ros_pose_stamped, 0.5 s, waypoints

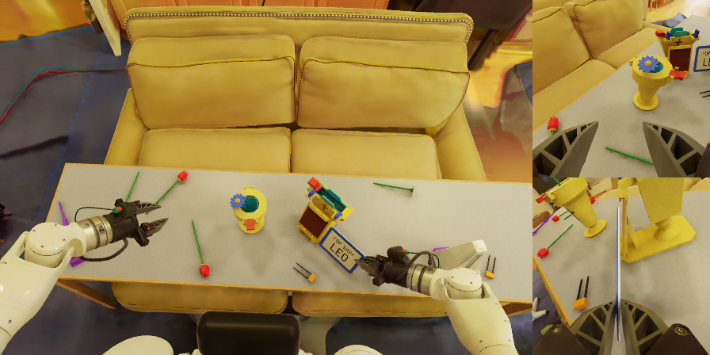R 333 -295 292, 39 76 -52, 65 -62 -44, 2. L 397 279 468, 52 -63 -57, -78 -63 0, 43. Camera 12 -34 1450, 46 2 -89, 4 -100 -1
right_pose: {position: {x: 0.3333, y: -0.2946, z: 0.2920}, orientation: {x: -0.836, y: -0.244, z: -0.336, w: 0.360}}
right_gripper: {position: 0.0025}
left_pose: {position: {x: 0.3972, y: 0.2787, z: 0.4676}, orientation: {x: 0.801, y: -0.381, z: 0.416, w: 0.198}}
left_gripper: {position: 0.0432}

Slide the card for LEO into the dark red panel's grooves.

right_pose: {position: {x: 0.3492, y: -0.2872, z: 0.2887}, orientation: {x: -0.836, y: -0.244, z: -0.336, w: 0.359}}
right_gripper: {position: 0.0000}
left_gripper: {position: 0.0442}
